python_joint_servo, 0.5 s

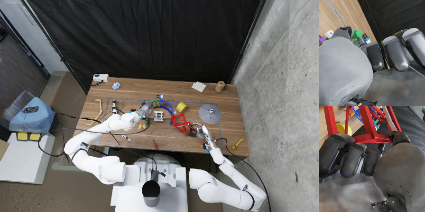R joints -103 -72 0 -107 28 41 -19, 403 -228 211, 28 89 -35, -95 32 5, 15, tips -69 -150 228, -67 -173 228, -31 -138 134, -12 -143 127, 7 -146 125. L joints 20 65 31 -145 65 -34 -46, 500 130 311, 74 46 -50, 53 -85 1, 11, tips -48 160 217, -49 181 218, -18 147 127, 0 153 117, 17 159 112. Camera -125 -11 1378, 51 2 -86, 5 -100 1
right.servo_j([-1.796, -1.251, -0.002, -1.868, 0.488, 0.718, -0.333])
right.gripper.move(0.015)
right.move_thumb(-0.069, -0.150, 0.228)
right.move_index(-0.067, -0.173, 0.228)
right.move_middle(-0.031, -0.138, 0.134)
right.move_ring(-0.012, -0.143, 0.127)
right.move_little(0.007, -0.146, 0.125)
left.servo_j([0.355, 1.138, 0.544, -2.528, 1.140, -0.591, -0.810])
left.gripper.move(0.011)
left.move_thumb(-0.048, 0.160, 0.217)
left.move_index(-0.049, 0.181, 0.218)
left.move_middle(-0.018, 0.147, 0.127)
left.move_ring(0.000, 0.153, 0.117)
left.move_little(0.017, 0.159, 0.112)

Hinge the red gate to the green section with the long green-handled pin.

right.servo_j([-1.840, -1.299, 0.216, -1.955, 0.293, 0.529, -0.209])
right.gripper.move(0.000)
left.servo_j([0.355, 1.126, 0.561, -2.528, 1.151, -0.595, -0.811])
left.gripper.move(0.000)
